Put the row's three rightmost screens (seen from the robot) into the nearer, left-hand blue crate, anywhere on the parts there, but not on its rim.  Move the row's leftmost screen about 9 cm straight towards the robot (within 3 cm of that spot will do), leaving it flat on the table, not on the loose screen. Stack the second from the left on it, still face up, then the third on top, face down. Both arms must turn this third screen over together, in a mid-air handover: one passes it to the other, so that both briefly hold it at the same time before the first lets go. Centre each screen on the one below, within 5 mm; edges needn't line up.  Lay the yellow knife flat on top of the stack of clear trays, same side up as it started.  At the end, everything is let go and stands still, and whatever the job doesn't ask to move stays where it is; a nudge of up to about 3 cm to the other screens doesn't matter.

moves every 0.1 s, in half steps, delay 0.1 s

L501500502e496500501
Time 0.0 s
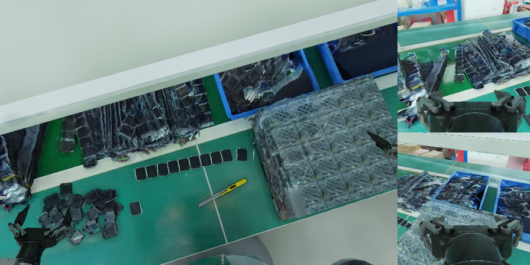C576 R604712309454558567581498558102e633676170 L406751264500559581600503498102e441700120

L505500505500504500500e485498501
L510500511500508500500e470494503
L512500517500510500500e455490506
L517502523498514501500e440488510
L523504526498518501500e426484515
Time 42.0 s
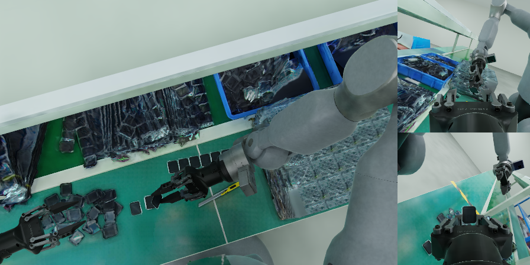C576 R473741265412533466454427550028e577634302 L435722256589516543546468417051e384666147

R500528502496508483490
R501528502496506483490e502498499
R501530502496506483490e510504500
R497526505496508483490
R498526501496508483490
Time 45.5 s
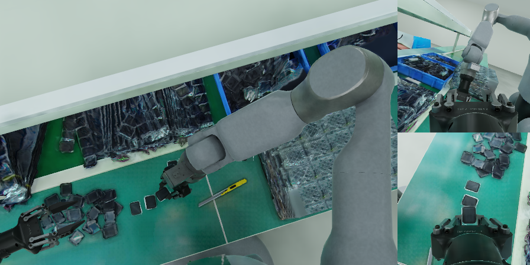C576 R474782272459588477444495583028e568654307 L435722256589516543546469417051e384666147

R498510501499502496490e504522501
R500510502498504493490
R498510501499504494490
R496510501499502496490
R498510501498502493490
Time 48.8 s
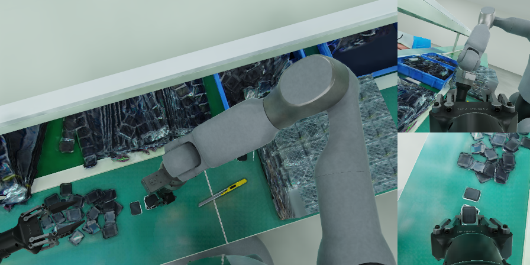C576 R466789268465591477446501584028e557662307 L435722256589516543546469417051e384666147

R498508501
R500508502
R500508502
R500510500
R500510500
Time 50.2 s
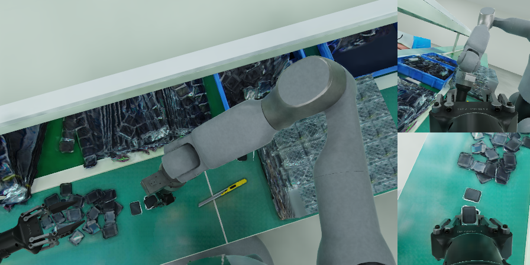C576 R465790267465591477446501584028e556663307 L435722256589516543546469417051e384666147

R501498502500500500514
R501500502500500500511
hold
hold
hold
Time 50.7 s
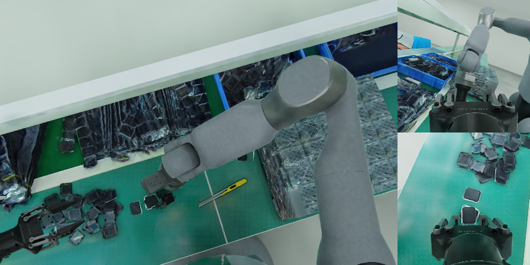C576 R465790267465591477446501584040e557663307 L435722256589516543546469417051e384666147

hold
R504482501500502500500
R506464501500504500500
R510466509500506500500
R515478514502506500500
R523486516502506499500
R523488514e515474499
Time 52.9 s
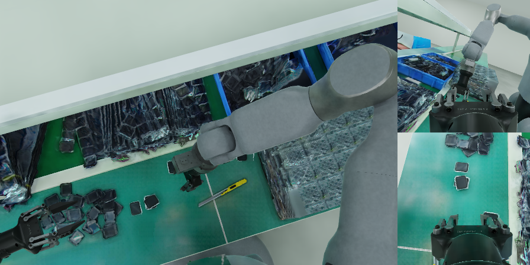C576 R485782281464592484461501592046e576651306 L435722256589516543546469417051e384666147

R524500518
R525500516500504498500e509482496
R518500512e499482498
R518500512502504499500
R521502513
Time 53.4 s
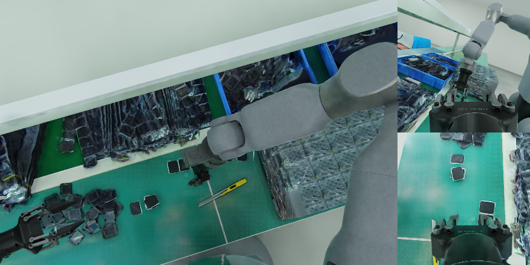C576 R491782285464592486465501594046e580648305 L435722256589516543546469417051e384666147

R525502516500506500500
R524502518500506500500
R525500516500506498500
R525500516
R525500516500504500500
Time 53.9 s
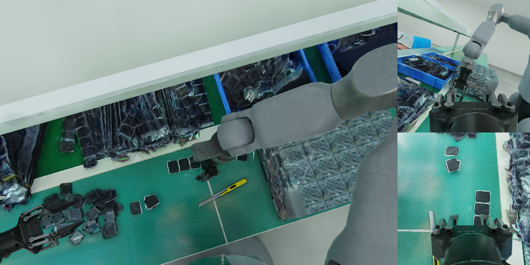C576 R497783289464593488469501595046e584647304 L435722256589516543546469417051e384666147

R520502513
R520502513500504498500
R521502515500504498500
R524504518500506498500
R524504518
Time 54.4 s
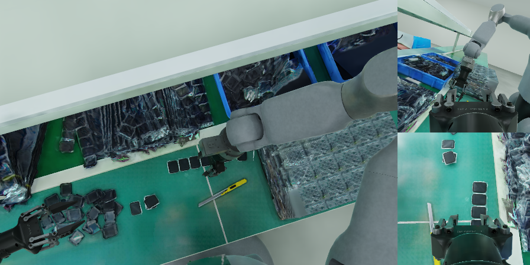C576 R502783292465593489472501596046e588646303 L435722256589516543546469417051e384666147

R521502515500504500500
R519502517
R518504512502504500500
R516502512
R514502510
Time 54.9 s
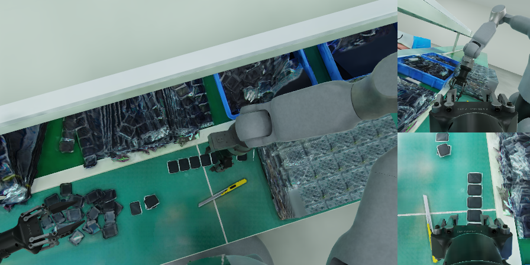C576 R507784296465593490475501597046e592645301 L435722256589516543546469417051e384666147

R508500508500502498500
R508502508
R508502508
R510502509
R510502509500502500500
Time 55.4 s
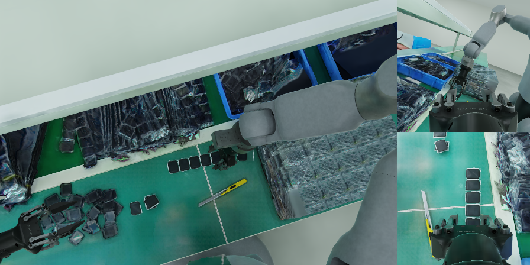C576 R509784297465593491476501597046e593645301 L435722256589516543546469417051e384666147

R508500508
R509502506
R509502506500502500500
R509502506
R509502506
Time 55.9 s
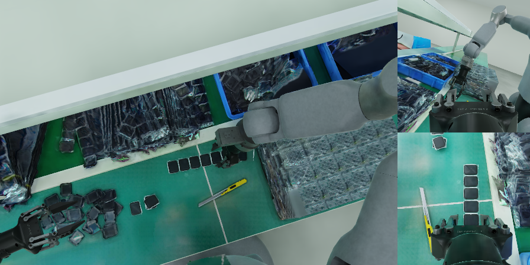C576 R512785299465593491478501597046e595645300 L435722256589516543546469417051e384666147

R508502508500502500500
R508502508
R509500506
R507500506502502499500
R503500505
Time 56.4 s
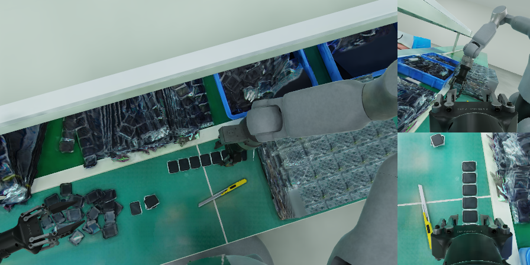C576 R514785300465593492479501598046e596645300 L435722256589516543546469417051e384666147

hold
hold
hold
R500504500502500492500
R502508500504498482500
R496508501505496479500
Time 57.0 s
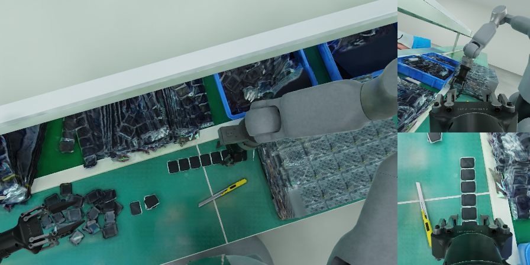C576 R515786301470595493480500598047e594645300 L435722256589516543546469417051e384666147

R494504501503498486500
R493504502502498492500
R500510502502500492500e457486508
R498510500502500492500e449484508
R501510502502498492500
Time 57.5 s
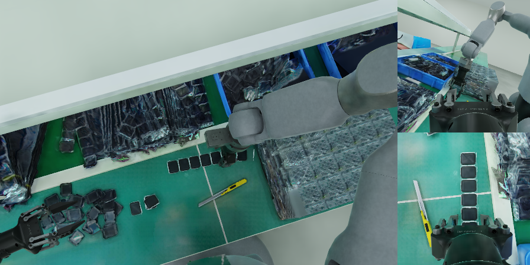C576 R514788300480598495479501598047e584643303 L435722256589516543546469417051e384666147

R503510505502498492500
R501512502502500492500
R500512500501500494500e458490504
R498510500e462488503
R503508505
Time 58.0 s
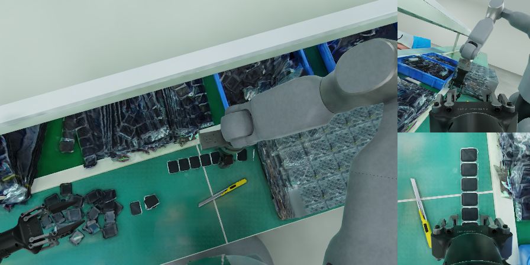C576 R514790300486599496479501598047e576642304 L435722256589516543546469417051e384666147

R501508502
R500508500
R500508500
R500510500
R500500500
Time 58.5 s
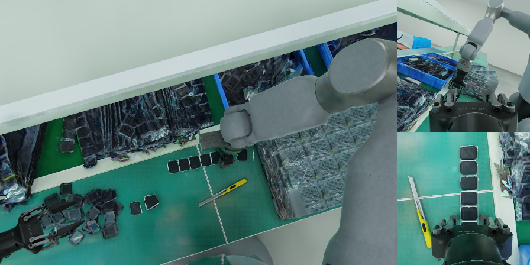C576 R514791301486599497479500598047e574641305 L435722256589516543546469417051e384666147

hold
R500500500
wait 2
R498502500
R498500500500500500477
R499500498500500500477
R499502496500500500483
R499502498500498500489
R500502498498498500489
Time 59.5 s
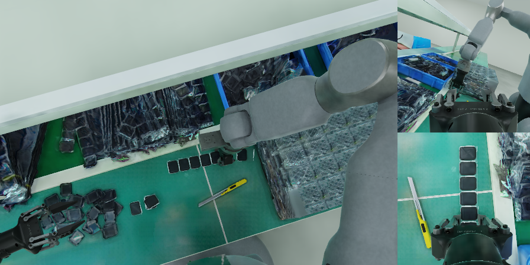C576 R514791301486599497478500598035e574641305 L435722256589516543546469417051e384666147

R500502498498500500489
R500480498
R500460498
R500468500
R498488500e495486497
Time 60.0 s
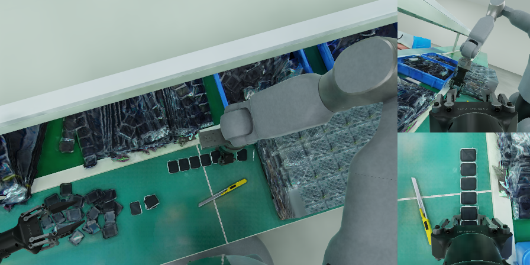C576 R514787301486599497478500598035e574638304 L435722256589516543546469417051e384666147

R499500496e492494500
hold
hold
hold
R504478509509502498490
R508456518517504496490
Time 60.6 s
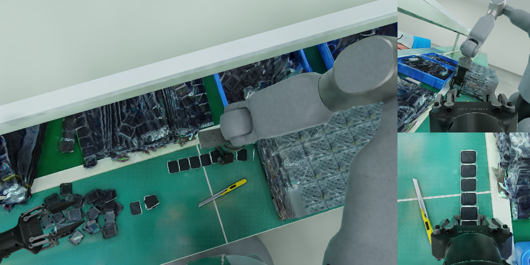C576 R514786301487599498479499598035e574635303 L435722256589516543546469417051e384666147

R511428529528504496490
R512414536532504495490e495420468
R514416546534506496490e482416465
R517424558536506494490
R516452545524504495490
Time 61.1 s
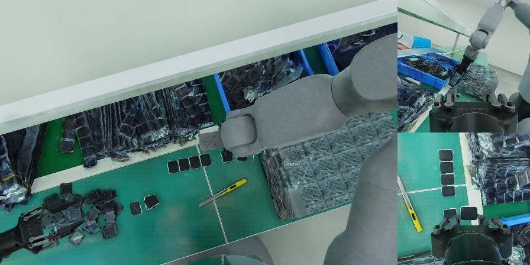C576 R518768312491596525484474595035e573621297 L435722256589516543546469417051e384666147

R506476526513502499490e475468484
R504486526510502500490e468472486
R508486527511502498490
R508486529509502498490
R506488526509502498490
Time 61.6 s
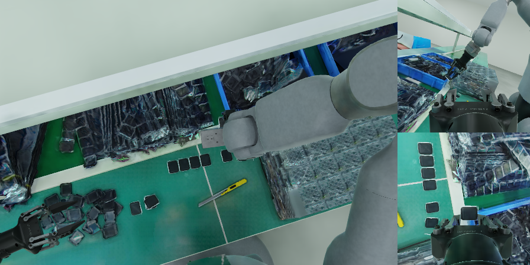C576 R519762320493593537486463592035e570614294 L435722256589516543546469417051e384666147

R508486529510504500490
R506492518506502499490e485488492
R506496520504502499490e483490494
R504496526506502499490
R505496532508504502490
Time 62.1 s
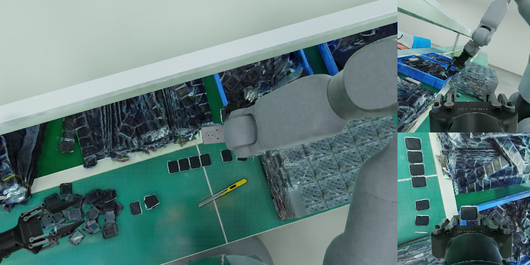C576 R521760325495590543488457589035e568613293 L435722256589516543546469417051e384666147

R505496530508502502490
R505498530508502500490
R505498530506504499490
R505498530506504501490
R505498524
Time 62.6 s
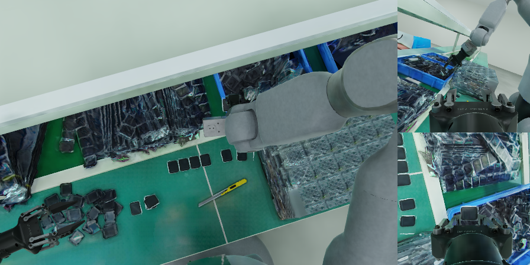C576 R522759333495587549490451587035e568613293 L435722256589516543546469417051e384666147

R505500522506502501490
R504500528506502499490
R505502530506502499490
R505500532506502501490
R505500530506504501490
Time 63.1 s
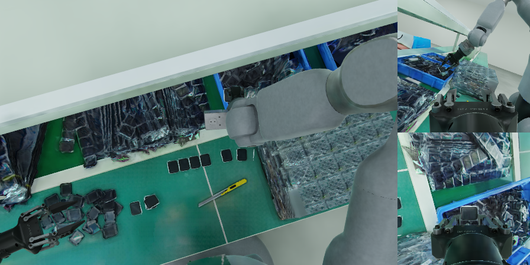C576 R523758340495584554492446584035e568615294 L435722256589516543546469417051e384666147

R507500532508504500490
R505500530506502499490
R506502520504502501490
R504504519
R504510519502502500490
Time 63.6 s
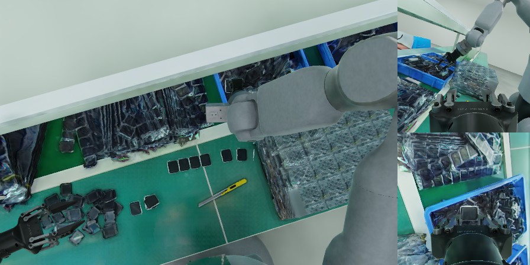C576 R524758346496581558494442581035e568617295 L435722256589516543546469417051e384666147

R503510523
R501508521504502501490
R502506517
R501508513
R501508515
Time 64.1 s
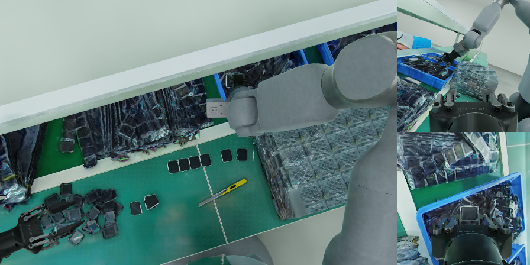C576 R525760351496580560495440580035e567619297 L435722256589516543546469417051e384666147

R501506513502500500490
R502506511
R502506511
R502504511502502500490
R502504509
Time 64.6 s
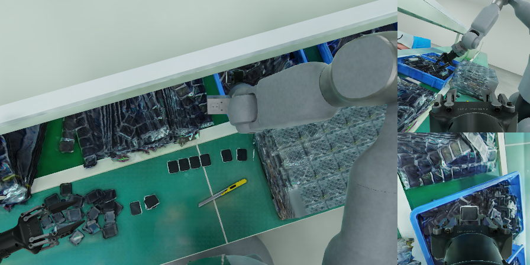C576 R525761354496579561496439579035e567621298 L435722256589516543546469417051e384666147

R501506506
R498508508
R499510506
R501510506
R501508506
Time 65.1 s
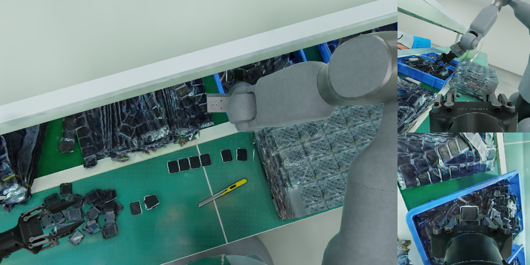C576 R525762356497579562496438579035e567622299 L435722256589516543546469417051e384666147

R501508506
R501510506
R501508504e509512504
R500504502500500500514e509508504
R498502500500500500511
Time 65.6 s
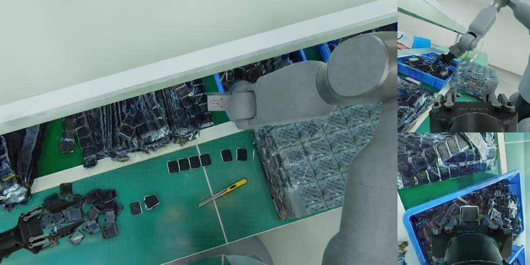C576 R525764357497579562496438579036e567624299 L435722256589516543546469417051e384666147

R498500500500500500508
hold
hold
hold
hold
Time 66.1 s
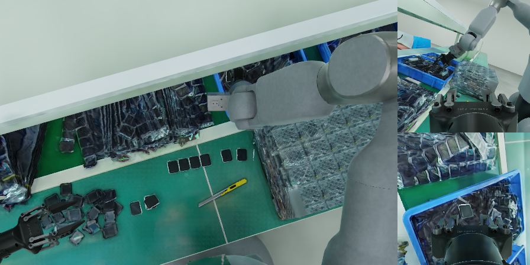C576 R525764357497579562496438579045e568624299 L435722256589516543546469417051e384666147

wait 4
R499484479498498500500
R498466458
R494472455496498499506
R492488463494498499506
R495496468494498499500
R493494470494496501500
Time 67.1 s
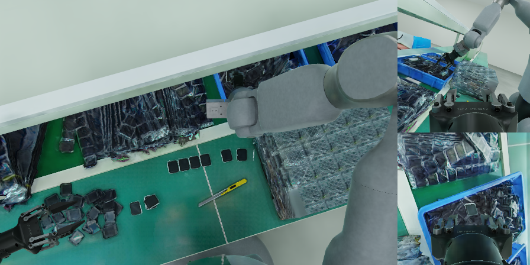C576 R525760349497581559495441580049e569619297 L435722256589516543546469417051e384666147

R495496468494496501500
R495496470494498499500
R493496468494498499500
R494496474496496501500
R496498472494496501500
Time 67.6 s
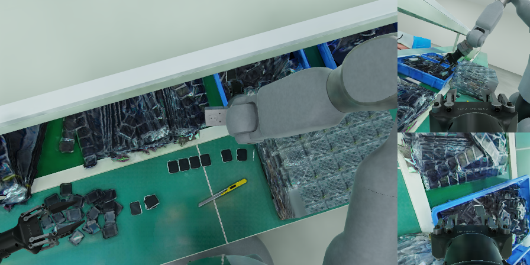C576 R523759341496584555492445583050e569616295 L435722256589516543546469417051e384666147

R497500470492498498500e490486491
R495500470494498499500e485486492
R493500470494496499500
R495502468492496500500
R495500470492496500500
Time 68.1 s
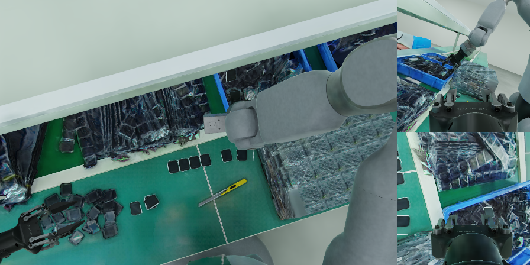C576 R522759334495587550491450586050e568614294 L435722256589516543546469417051e384666147

R495500470494498499500
R494500472494498499500
R494504472494496501500
R496506472492496500500
R497508470490498500500
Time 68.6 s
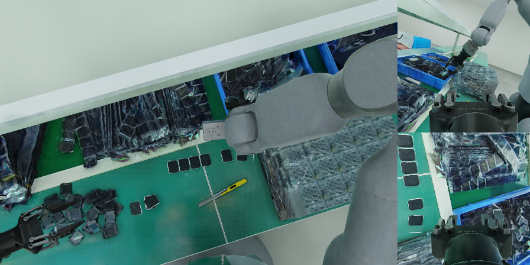C576 R521760327495590544488456589050e568613293 L435722256589516543546469417051e384666147

R496506472492498500500
R494508472492496500500
R495510468492496500500
R495508470492496500500
R497508470492498498500
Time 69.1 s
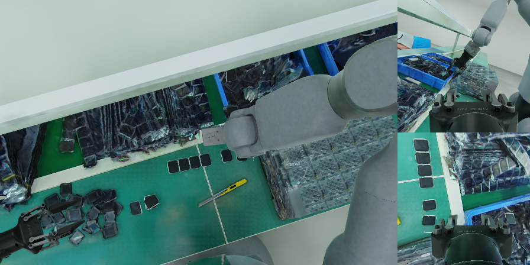C576 R521762320494593537486463592050e568613293 L435722256589516543546469417051e384666147

R497514477492498500500
R498520475490496500500
R501522478488498499500
R501520480488498499500
R501520480490498500500
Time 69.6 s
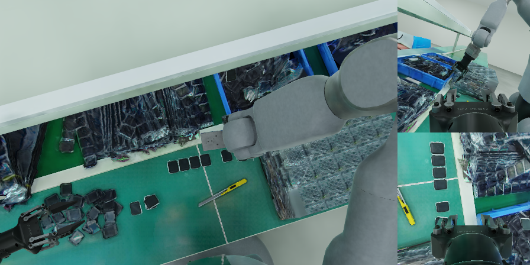C576 R520766314494596528484471594050e567614294 L435722256589516543546469417051e384666147

R503522480490498500500
R503522478490498500500
R501514488494500501500
R500518490492500500500
R503524488490498500500
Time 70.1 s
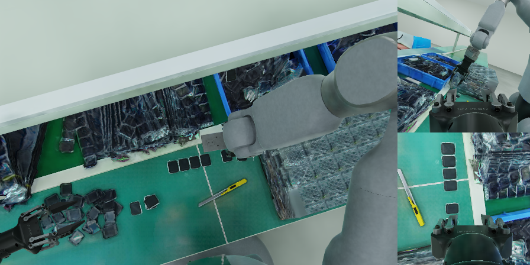C576 R520771309493598520483479596050e567617296 L435722256589516543546469417051e384666147

R505528489490498500500
R505526489490500500500e511526513
R504524491492500500500e513526513
R502522490492500500500
R500520490492498500500
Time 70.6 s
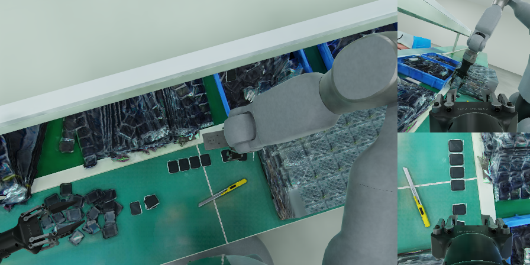C576 R521777306494599512482487598050e568622298 L435722256589516543546469417051e384666147

R501516494494498501500
R503516495494500499500
R503512495
R501510496496500501500e511516507
R503512495e515516506
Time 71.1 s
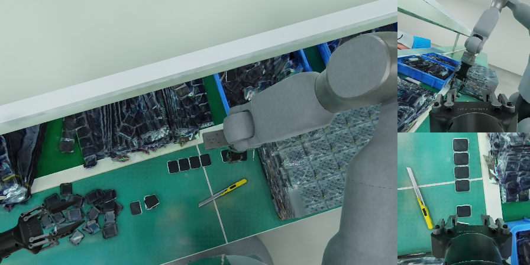C576 R521780305494600507481492598050e567625300 L435722256589516543546469417051e384666147

R503512497496500501500
R501510496
R500508500496500499500
R501510496
R500510498498498500500
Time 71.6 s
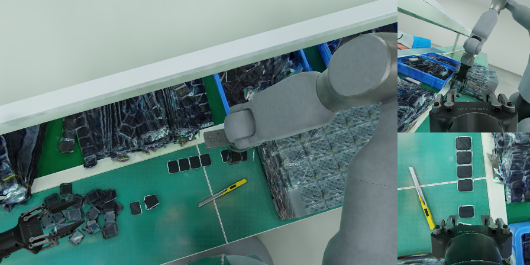C576 R521783304494600503482496598050e569628301 L435722256589516543546469417051e384666147

R501510496496498501500
R503510497e511514505
R504512499496500499500e511516505
R501510494
R500508498498500500500
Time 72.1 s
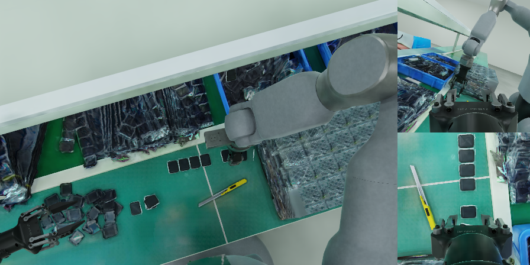C576 R522785303494600500481499598050e570631302 L435722256589516543546469417051e384666147

R501508496496500501500
R500506498
hold
hold
hold
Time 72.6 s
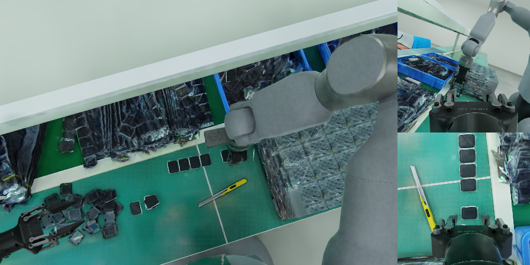C576 R522786302493600498481501598050e570632303 L435722256589516543546469417051e384666147

R502510500500498500500
R501516502500496500500
R502518500500494498500
R502516500
R502514500500496500500e507516504
R501512502e513516505
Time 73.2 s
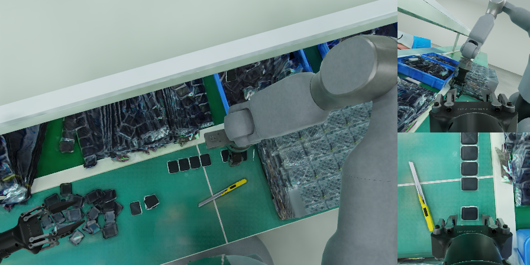C576 R522790302494600498477500597050e568635303 L435722256589516543546469417051e384666147

R498510500
R496506499500500500495
R498502501502500500495
R498502501502500500474
R500502498500500500477
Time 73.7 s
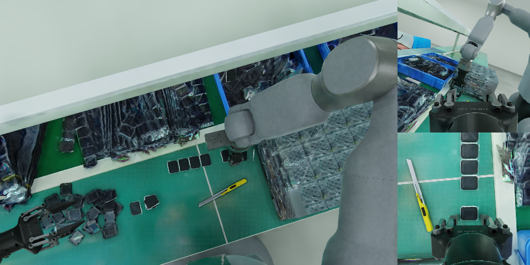C576 R522791303494600498477500597043e570637304 L435722256589516543546469417051e384666147

R501502496498500500484
R500498498500500500489
R500496500500500500489
R500496500500500500489
R500478502
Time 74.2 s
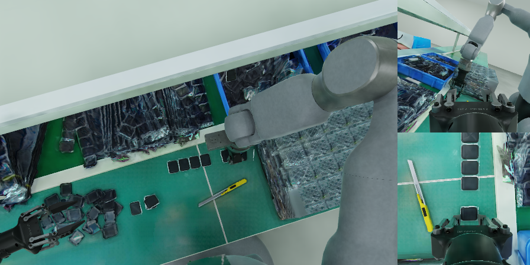C576 R522791302493600498477500597035e570636304 L435722256589516543546469417051e384666147

R500458502
R500468502
R498486500
hold
hold
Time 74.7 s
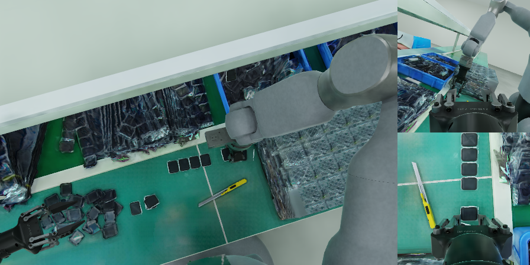C576 R522786303493600498477500597035e571632302 L435722256589516543546469417051e384666147

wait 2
R496474509510502500490
R493450519520504501490
R489424530529504501490
R487412536535506500490
R491414547536506503490e490432467
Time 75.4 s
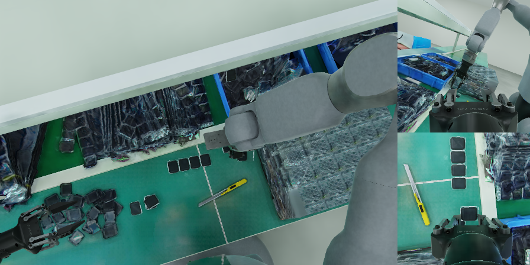C576 R521773310494598519482481596035e573624299 L435722256589516543546469417051e384666147

R496426552536506503490e479438468
R507456547527506500490
R508482529515504499490
R508492527510504500490e479486493
R508492529510502500490e475484492
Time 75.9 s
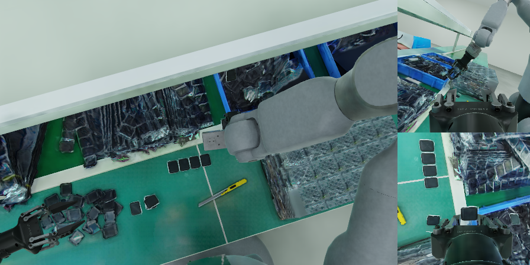C576 R521762319494593537487462592035e572615294 L435722256589516543546469417051e384666147

R509490531513502499490
R509490531512504501490
R506492528510502500490
R508498527508504500490
R509500529508504500490
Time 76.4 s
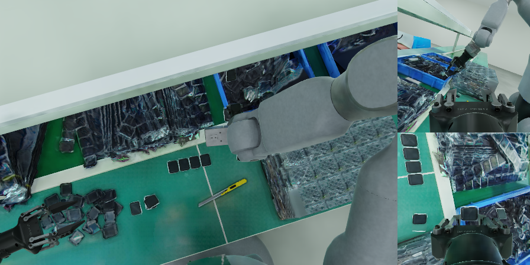C576 R523760326495588546489453588035e569614293 L435722256589516543546469417051e384666147

R509502529508504500490
R509502531510502502490
R509504531508502502490
R511504529508504500490e493508504
R509502531510504500490
